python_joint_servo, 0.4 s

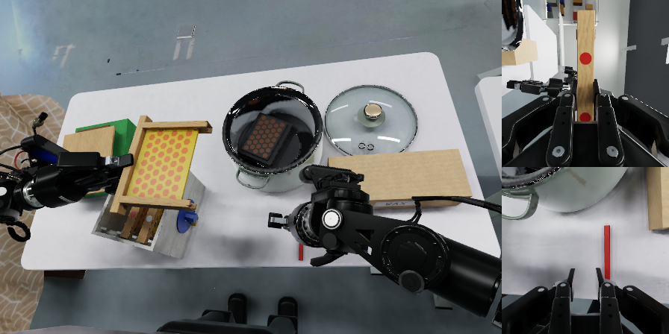R joints 62 -49 4 111 -33 16 -44, 300 -158 96, 18 30 -94, -1 -95 -30, 29. L joints -47 55 -11 -93 37 -37 -44, 338 105 318, 27 -96 8, 0 8 100, 21. Camera 166 -195 726, 38 20 -90, 10 -98 -18
right.servo_j([1.084, -0.853, 0.067, 1.943, -0.584, 0.278, -0.773])
right.gripper.move(0.029)
left.servo_j([-0.820, 0.961, -0.198, -1.615, 0.640, -0.640, -0.774])
left.gripper.move(0.021)

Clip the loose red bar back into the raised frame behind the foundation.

right.servo_j([1.439, -0.568, -0.423, 1.854, -0.453, 0.030, -0.775])
right.gripper.move(0.030)
left.gripper.move(0.000)
